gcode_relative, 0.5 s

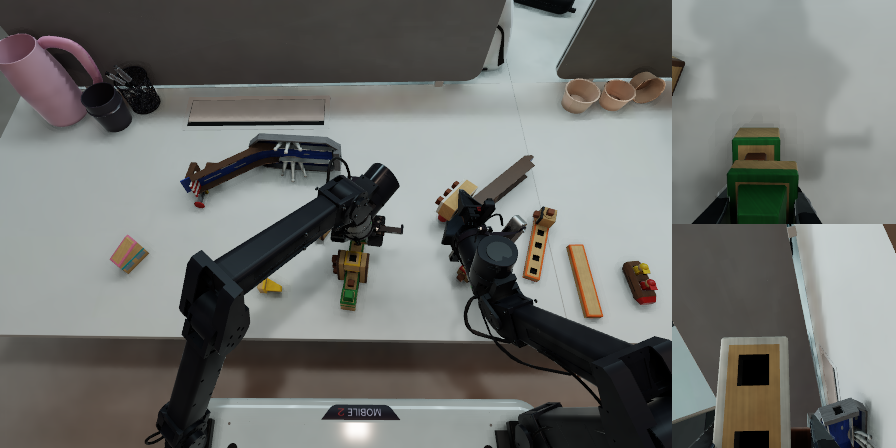R 411 -197 157, 98 11 -19, -21 21 -95, 43. L 379 -7 80, 24 -8 -97, -15 -99 4, 31. Camera 2 7 865, 46 4 -89, 1 -100 -4

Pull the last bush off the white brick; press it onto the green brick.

T1 G91 G1 X0.0 Y0.9 Z0.2 A0.0 B0.0 C0.0 S0.0
T2 G91 G1 X0.3 Y1.4 Z-12.4 A0.6 B-0.2 C-0.2 S0.0
